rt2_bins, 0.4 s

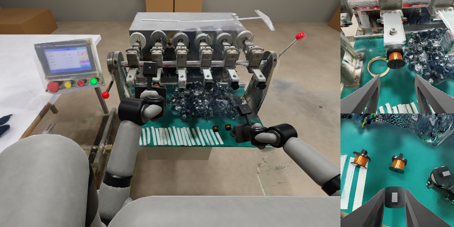R 524 -226 51, 66 17 -73, 26 -97 0, 24. L 565 116 237, 90 -9 -43, -9 -100 0, 44. Base. Camera 63 58 629, 70 0 -71, 0 -100 0

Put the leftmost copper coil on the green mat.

0 128 126 119 126 128 126 203 138 130 130 130 127 131 131 128 128 128
